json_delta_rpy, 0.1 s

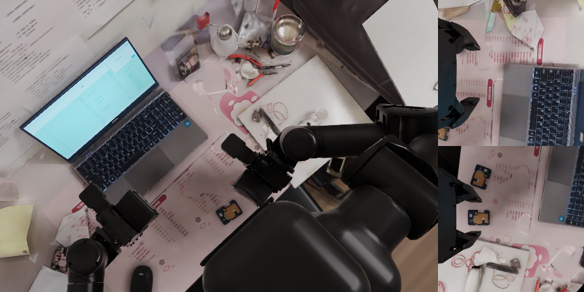R 181 -160 53, 10 1 -99, 11 -99 0, 68. L 315 175 53, 2 0 -100, 4 -100 0, 105. Camera 164 0 1205, 13 -12 -98, -70 -72 0

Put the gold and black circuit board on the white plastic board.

{"right": {"position": {"x": -3.8, "y": -0.1, "z": -0.1}, "rotation": {"roll": 0.2, "pitch": 0.4, "yaw": 0.3}}, "left": {"position": {"x": -2.9, "y": 10.9, "z": 4.7}, "rotation": {"roll": -0.1, "pitch": 0.0, "yaw": -0.1}}}
